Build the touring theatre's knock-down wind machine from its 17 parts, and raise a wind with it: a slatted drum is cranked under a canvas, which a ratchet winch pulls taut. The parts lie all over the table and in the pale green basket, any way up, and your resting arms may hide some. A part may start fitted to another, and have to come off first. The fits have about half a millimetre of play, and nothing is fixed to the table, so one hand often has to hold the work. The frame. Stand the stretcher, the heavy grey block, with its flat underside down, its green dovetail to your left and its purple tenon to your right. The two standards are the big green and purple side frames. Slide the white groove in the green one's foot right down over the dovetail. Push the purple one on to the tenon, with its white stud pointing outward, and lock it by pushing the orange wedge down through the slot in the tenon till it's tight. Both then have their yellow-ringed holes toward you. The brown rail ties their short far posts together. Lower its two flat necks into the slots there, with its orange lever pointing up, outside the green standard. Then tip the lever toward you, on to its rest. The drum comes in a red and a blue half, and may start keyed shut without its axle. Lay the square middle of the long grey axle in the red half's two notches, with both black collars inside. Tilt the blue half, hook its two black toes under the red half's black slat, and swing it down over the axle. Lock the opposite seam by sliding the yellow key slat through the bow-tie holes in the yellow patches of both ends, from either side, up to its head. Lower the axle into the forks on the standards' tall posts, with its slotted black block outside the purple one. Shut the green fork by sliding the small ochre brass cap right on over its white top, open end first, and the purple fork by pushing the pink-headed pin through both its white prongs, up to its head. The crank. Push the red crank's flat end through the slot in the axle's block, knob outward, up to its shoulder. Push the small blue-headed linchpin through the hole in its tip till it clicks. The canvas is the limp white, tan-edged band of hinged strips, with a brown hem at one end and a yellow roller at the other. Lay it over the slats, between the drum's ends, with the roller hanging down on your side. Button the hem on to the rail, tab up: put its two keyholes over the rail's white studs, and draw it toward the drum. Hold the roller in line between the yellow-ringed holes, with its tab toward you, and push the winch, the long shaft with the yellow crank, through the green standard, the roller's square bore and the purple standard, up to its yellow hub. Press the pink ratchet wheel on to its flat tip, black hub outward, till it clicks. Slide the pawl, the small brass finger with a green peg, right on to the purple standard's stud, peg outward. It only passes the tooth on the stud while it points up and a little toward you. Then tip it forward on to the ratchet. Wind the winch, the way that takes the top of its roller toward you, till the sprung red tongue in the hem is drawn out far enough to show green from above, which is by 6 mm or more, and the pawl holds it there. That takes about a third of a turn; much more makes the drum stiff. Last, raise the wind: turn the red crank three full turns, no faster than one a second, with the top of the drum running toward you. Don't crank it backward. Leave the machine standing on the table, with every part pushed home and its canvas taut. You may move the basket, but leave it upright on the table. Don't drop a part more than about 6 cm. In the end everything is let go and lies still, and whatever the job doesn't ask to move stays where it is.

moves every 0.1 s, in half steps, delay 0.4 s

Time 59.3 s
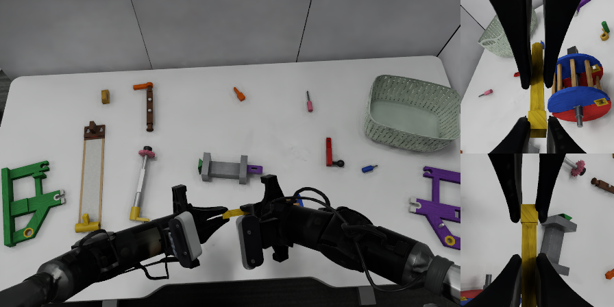C564 R506675303444573540487445582009 L497674303582539541514555418011

L500496503
L500498503
R514482488 L498498504
R526462478 L498500504
